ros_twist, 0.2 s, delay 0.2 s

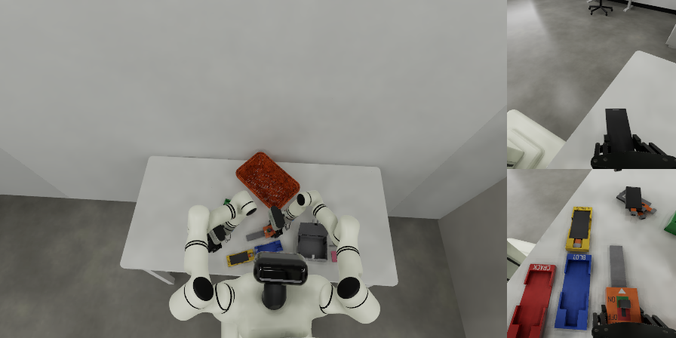R 344 -21 18, -12 41 -91, 96 29 0, 48. L 249 260 99, -28 54 -79, 85 52 5, 39. Camera -90 48 1405, 48 1 -87, 0 -100 -1

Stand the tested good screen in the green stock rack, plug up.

right_twist: {linear: {x: 0.000, y: 0.000, z: 0.000}, angular: {x: 0.00, y: 0.00, z: 0.00}}
right_gripper: {position: 0.035}
left_twist: {linear: {x: 0.195, y: -0.066, z: -0.002}, angular: {x: -0.73, y: -1.34, z: 0.42}}
left_gripper: {position: 0.028}
